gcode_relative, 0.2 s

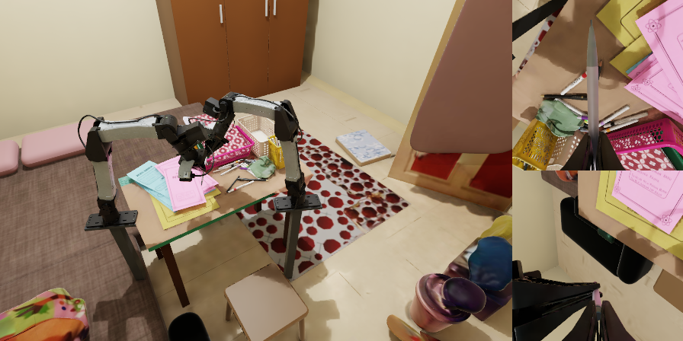R 96 -26 242, -53 53 -66, 38 -55 -75, 5. L 36 -4 211, 19 -36 -91, 38 89 -27, 6. Camera -866 -114 951, 76 -9 -65, -12 -99 0

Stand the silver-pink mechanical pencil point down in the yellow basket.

T1 G91 G1 X0.0 Y0.0 Z0.0 A0.0 B0.0 C0.0 S0.6
T2 G91 G1 X0.0 Y0.0 Z0.0 A0.0 B0.0 C0.0 S25.5
